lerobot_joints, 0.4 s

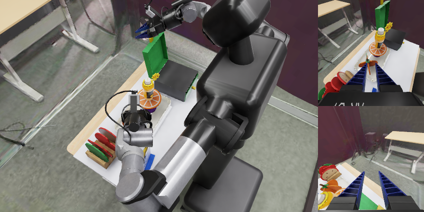R joints -33 -60 19 -99 -80 34 -103, 560 -191 351, 74 57 -36, 58 -81 -7, 44. L joints -15 89 -40 -133 60 14 87, 334 140 259, 47 -67 -58, -82 -57 -1, 27. Camera -57 585 1182, 29 -47 -84, -85 -53 0
{"right_j1.pos": -32.7, "right_j2.pos": -60.0, "right_j3.pos": 18.9, "right_j4.pos": -99.5, "right_j5.pos": -79.7, "right_j6.pos": 33.6, "right_j7.pos": -102.8, "right_grip.pos": 42, "left_j1.pos": -15.5, "left_j2.pos": 88.8, "left_j3.pos": -40.0, "left_j4.pos": -132.9, "left_j5.pos": 60.0, "left_j6.pos": 13.7, "left_j7.pos": 87.4, "left_grip.pos": 26}

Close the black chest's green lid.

{"right_j1.pos": -17.4, "right_j2.pos": -57.9, "right_j3.pos": 10.0, "right_j4.pos": -108.6, "right_j5.pos": -62.9, "right_j6.pos": 27.8, "right_j7.pos": -88.7, "right_grip.pos": 43, "left_j1.pos": -15.5, "left_j2.pos": 88.8, "left_j3.pos": -40.0, "left_j4.pos": -132.9, "left_j5.pos": 60.0, "left_j6.pos": 13.7, "left_j7.pos": 87.4, "left_grip.pos": 27}
